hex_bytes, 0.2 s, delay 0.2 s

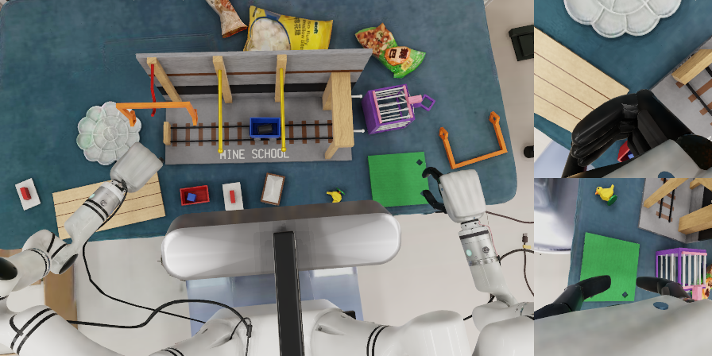R 368 978 135, -42 85 31, -17 -41 90, 30, tips 1 99 119, -13 126 147, -18 70 92, -34 75 80, -51 77 69. L -296 1054 176, 0 100 3, 67 -2 74, 19, tips -2 99 115, 17 119 145, 20 69 88, 37 74 78, 53 78 69. Camera 1127, 0 99 15, 100 0 0

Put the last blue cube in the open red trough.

800800800800800800AB68008008008008008008008008008008008008008008006838E77FB8017E3A27FFF800800800800800800800800800800800800800800800
